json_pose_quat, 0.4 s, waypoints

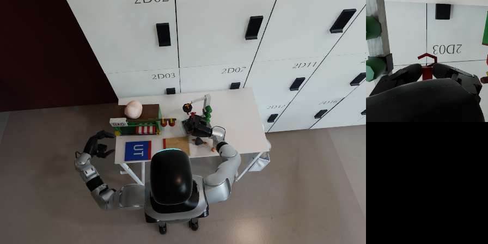R 391 -97 137, 98 21 -4, -21 98 -1, 14, tips -14 76 125, -14 98 123, -50 44 58. L 264 278 172, 11 -98 -16, 99 11 -2, 57, tips 13 50 125, 15 116 132, 46 41 54. Camera -126 -34 1085, 46 -1 -89, -7 -100 -2
{"right": {"position": [0.391, -0.097, 0.137], "rotation": [0.688, -0.078, 0.718, 0.070], "gripper": 0.014, "thumb": [-0.014, 0.076, 0.125], "index": [-0.014, 0.098, 0.123], "middle": [-0.050, 0.044, 0.058]}, "left": {"position": [0.264, 0.278, 0.172], "rotation": [0.481, 0.503, 0.571, -0.437], "gripper": 0.057, "thumb": [0.013, 0.050, 0.125], "index": [0.015, 0.116, 0.132], "middle": [0.046, 0.041, 0.054]}}

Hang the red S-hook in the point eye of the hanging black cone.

{"right": {"position": [0.393, -0.097, 0.143], "rotation": [0.692, -0.076, 0.715, 0.068], "gripper": 0.000}, "left": {"position": [0.264, 0.277, 0.172], "rotation": [0.481, 0.503, 0.571, -0.436], "gripper": 0.063, "thumb": [0.013, 0.051, 0.125], "index": [0.014, 0.114, 0.132]}}
